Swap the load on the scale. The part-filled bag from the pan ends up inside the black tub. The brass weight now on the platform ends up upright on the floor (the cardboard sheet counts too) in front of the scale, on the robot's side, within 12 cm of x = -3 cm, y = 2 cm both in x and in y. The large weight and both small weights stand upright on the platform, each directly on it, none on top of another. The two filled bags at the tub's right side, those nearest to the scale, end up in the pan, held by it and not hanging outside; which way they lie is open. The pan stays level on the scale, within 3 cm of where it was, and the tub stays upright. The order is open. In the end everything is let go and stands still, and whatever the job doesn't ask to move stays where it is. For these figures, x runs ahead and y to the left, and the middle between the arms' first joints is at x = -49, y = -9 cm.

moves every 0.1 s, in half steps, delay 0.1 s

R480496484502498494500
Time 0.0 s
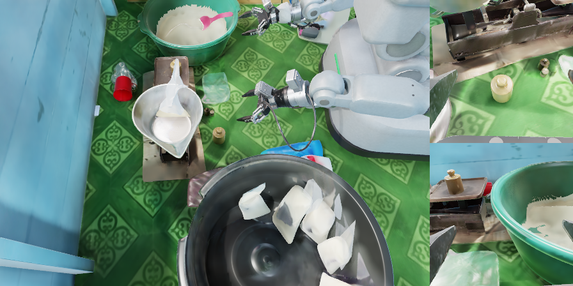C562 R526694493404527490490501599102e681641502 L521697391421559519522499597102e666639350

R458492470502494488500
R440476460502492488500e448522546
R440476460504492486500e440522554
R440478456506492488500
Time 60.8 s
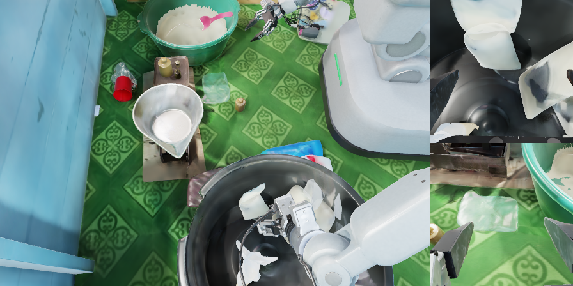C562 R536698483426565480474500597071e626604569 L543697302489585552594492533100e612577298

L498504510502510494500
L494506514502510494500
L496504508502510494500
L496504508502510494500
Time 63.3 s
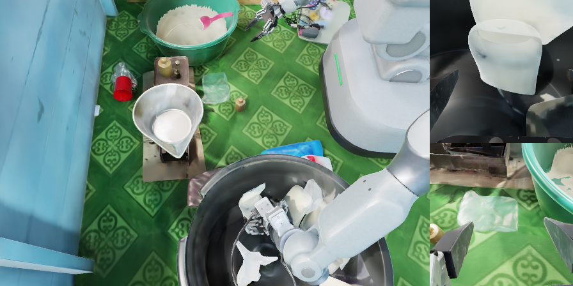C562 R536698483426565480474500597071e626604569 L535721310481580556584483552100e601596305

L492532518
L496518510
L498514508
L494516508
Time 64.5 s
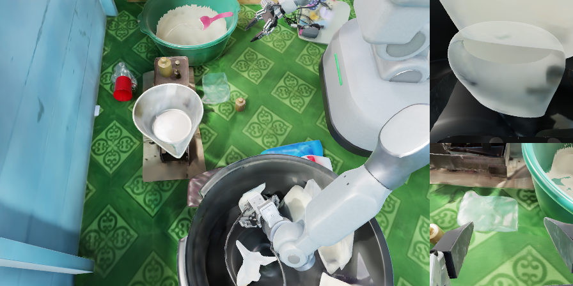C562 R536698483426565480474500597071e626604569 L532732317480581556583484553095e597605310

L500500500500500500460
L502500500500500500460
L502502500500500500460
L502502502500500500460
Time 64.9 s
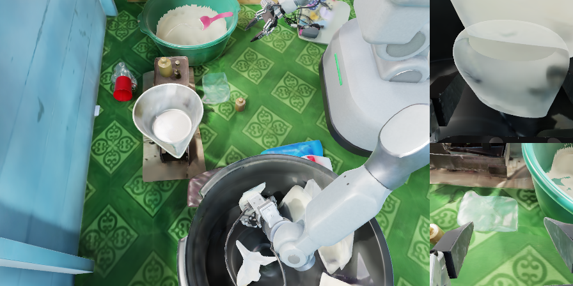C562 R536698483426565480474500597071e626604569 L532732317480581556583484553084e597604310

L502500500
L502500500
hold
L500500500
L496468502
L490436504
L472398510
L464382518
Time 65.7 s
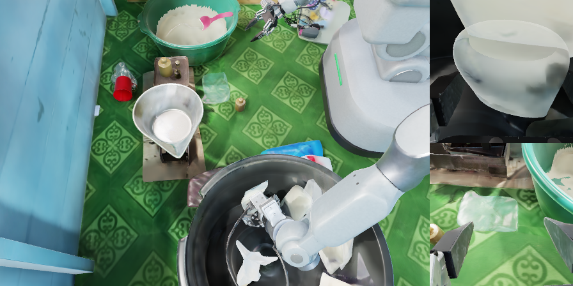C562 R536698483426565480474500597071e626604569 L533725316482582555583483554084e600597306

L464376524504498506490
L464376526504494506490
L466376528504492506490
L466376528504490506490
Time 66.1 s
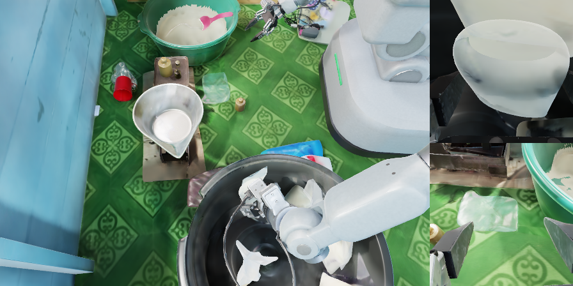C562 R536698483426565480474500597071e626604569 L529702318479581554581483557084e609581299

L466376528502490508490
L466374528502490508490
L464374530504490508490
L462376532504490508490
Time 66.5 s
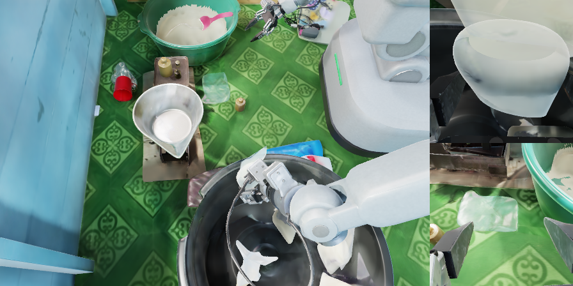C562 R536698483426565480474500597071e626604569 L524677322472580552575484564084e620569297

L452392540502492508490
L442406548502492508490
L440432552502494508490
L440450548502498506490
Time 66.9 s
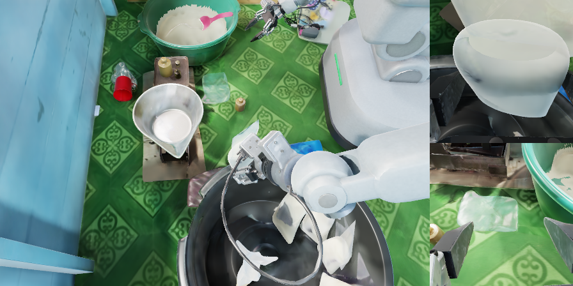C562 R536698483426565480474500597071e626604569 L516661330467580550571486569084e624567297

L440470552
L438476552502500506490
L438482548
L438484548502498504490
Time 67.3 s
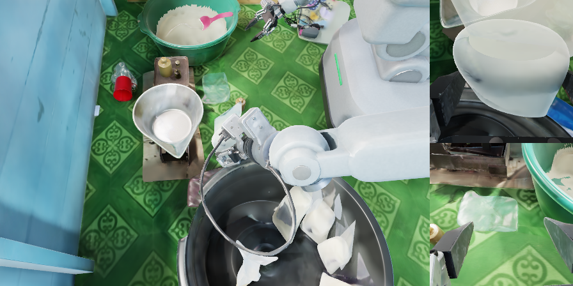C562 R536698483426565480474500597071e626604569 L507659338466579551570485569084e618570297

L436484550
L438484546
L438484546500498506490e460538512
L436484546500496506490e460540514
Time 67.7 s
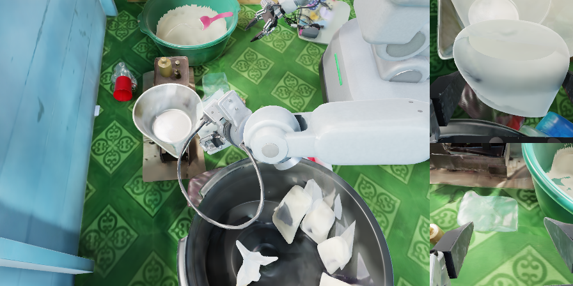C562 R536698483426565480474500597071e626604569 L496659348466579550570486570084e609576299

L438486548
L440486546
L436484544
L436482546502496504490
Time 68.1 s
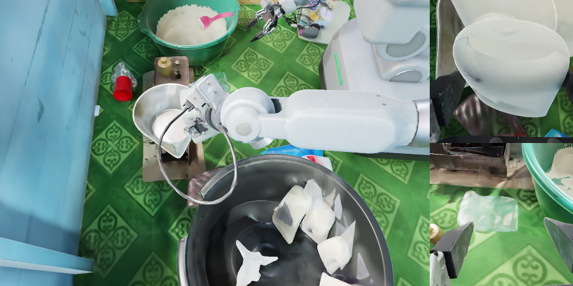C562 R536698483426565480474500597071e626604569 L485660359465579550569486571084e599584303

L436482546502496504490
L438480548
L436480546502498506490e446502526
L436482544502496506490e446496526
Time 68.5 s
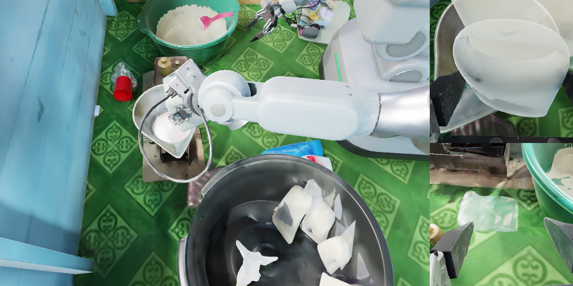C562 R536698483426565480474500597071e626604569 L476660367464579550568486572084e590588307

L438484544
L438484546
L438488546
L436490542500496504490
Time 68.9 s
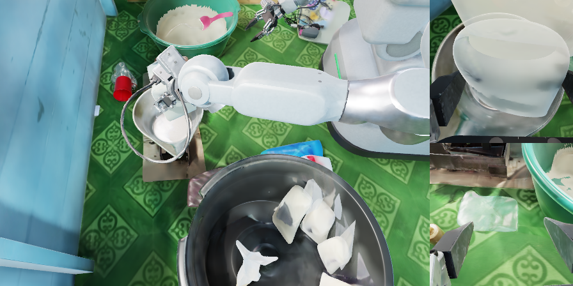C562 R536698483426565480474500597071e626604569 L464660378463578550567486573084e578589315

L442506538498496500490e446492540
L446516538496498498490e442486544
L454530526490498496490
L460538520486498494490
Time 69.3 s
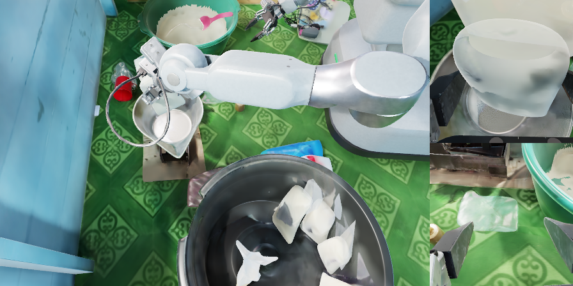C562 R536698483426565480474500597071e626604569 L455666386465582546566487574084e567589324

L468548514484498492490
L472548510484498492490
L478524500492498496490
L482518498494500498490
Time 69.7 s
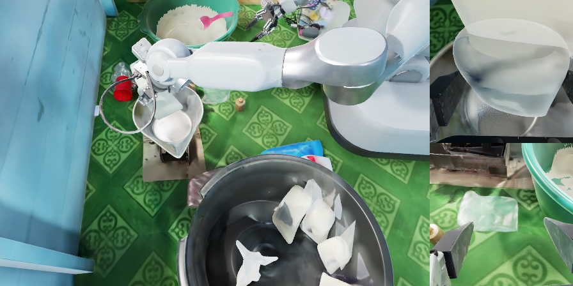C562 R536698483426565480474500597071e626604569 L452678389471588537565490575084e558588334

L480522500494500498490
L482526510494500498490
L486512506e482484524
L490508498e488480512
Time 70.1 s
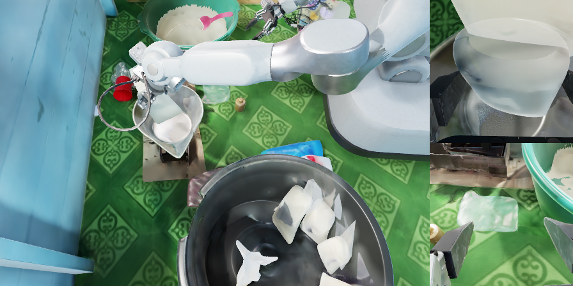C562 R536698483426565480474500597071e626604569 L451684390473590534565491576084e555588339

L486506492
L488506498
L490506504
L490504504
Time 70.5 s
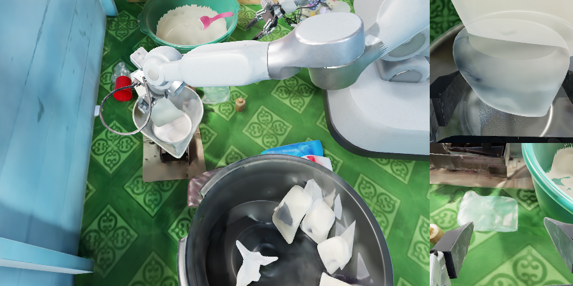C562 R536698483426565480474500597071e626604569 L450687389473590533565492576084e553587341

L490502504e490488512
L490502504e490486512
L488500498
L486494498
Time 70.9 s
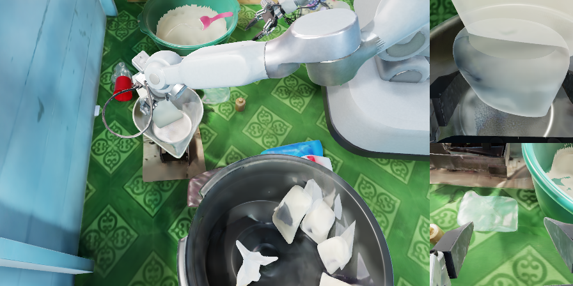C562 R536698483426565480474500597071e626604569 L450690390473590534565491576084e552587343

L490494498
L492492498
L492492498
L492492498
L492492498
L492494498
L494494500
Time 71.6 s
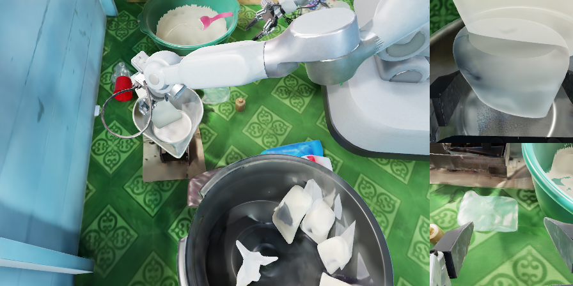C562 R536698483426565480474500597071e626604569 L450690389472590534565492576084e552587344

L496494502
L498494504
L498496504
hold
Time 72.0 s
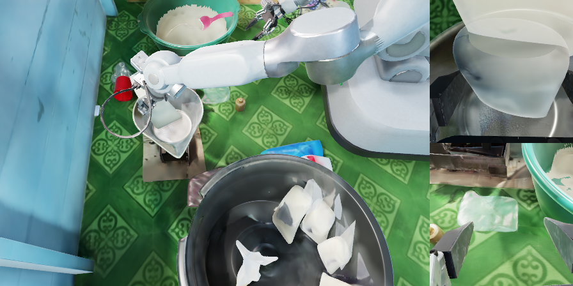C562 R536698483426565480474500597071e626604569 L449690389472590533565492576084e552587344

hold
hold
L500500500500500500518
L500500500500500500518
L500500500500500500515
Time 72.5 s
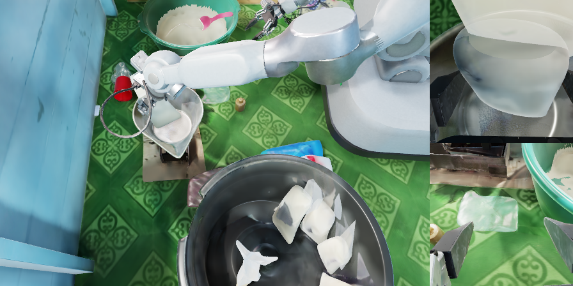C562 R536698483426565480474500597071e626604569 L449689390471590534565492576090e552587344

L506506498500500498506
L506508498
L504508498
L504506500
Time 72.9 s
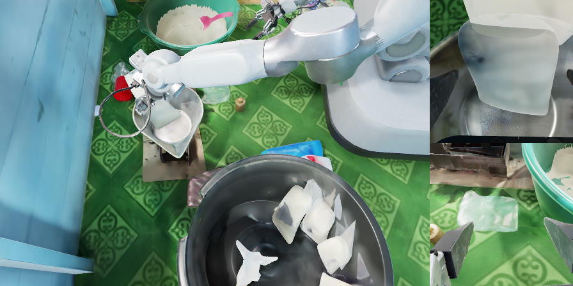C562 R536698483426565480474500597071e626604569 L449689390471590534565492576100e552586343

L516474484502502502500
L528446468504504506500
L536428458504506510500
L546426468506508510500
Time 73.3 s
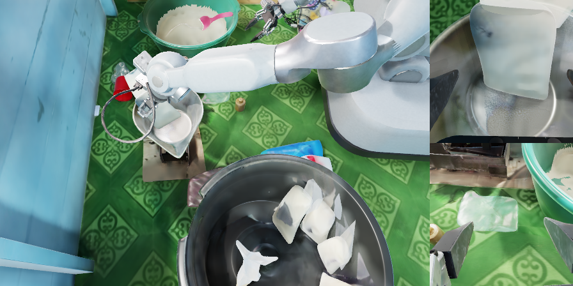C562 R536698483426565480474500597071e626604569 L453683384470589535566493575100e557583334

L552446474508510510500
L554464474508512510500e556466438
L562484474506512508500e554472446
L564492470504510508500
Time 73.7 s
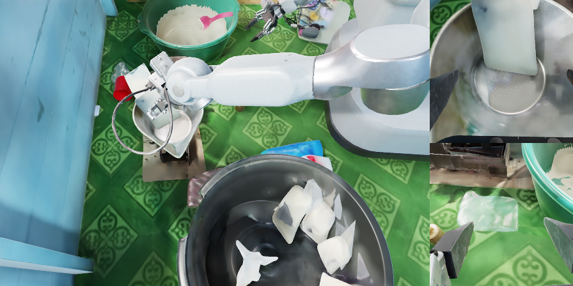C562 R536698483426565480474500597071e626604569 L464673376466584542572494570100e571576318

L566498472506510508500
L564498474506510508500
L566500472506510508500
L566500470506510508500
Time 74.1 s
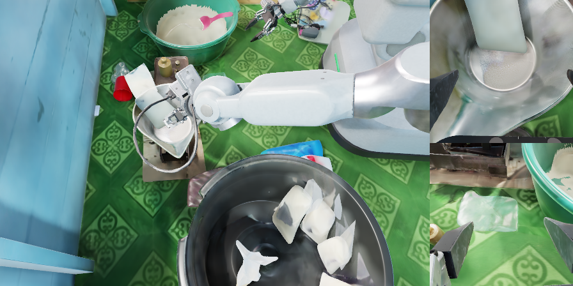C562 R536698483426565480474500597071e626604569 L475672370463580547576496565100e582574310

L566502468506510506500
L564502468506510506500
L560504466504510508500
L560504464504512508500
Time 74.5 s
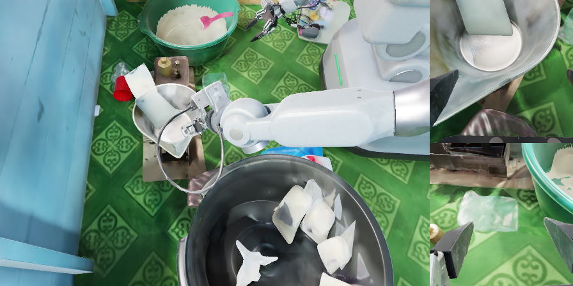C562 R536698483426565480474500597071e626604569 L489672362462575553581499559100e595573303

L562506464498520502500
L560506460490526496500
L550502460488530496500
L546500454488530498500
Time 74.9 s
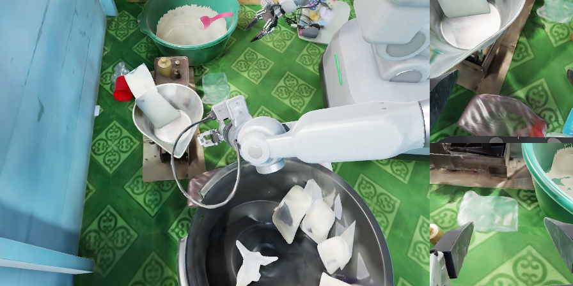C562 R536698483426565480474500597071e626604569 L501674356472578556589500545100e602572300

L548504450488528498500e518504496
L550504450488528498500e518504496
L550506454488528498500
L548506452488530498500
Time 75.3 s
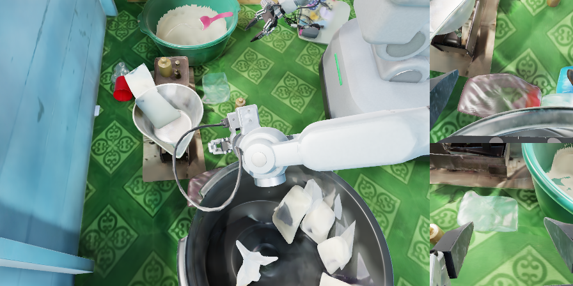C562 R536698483426565480474500597071e626604569 L513675347486583554597502523100e604572300

L548504452488530498500
L548506450488528498500
L550506452488528496500
L552506452488530496500
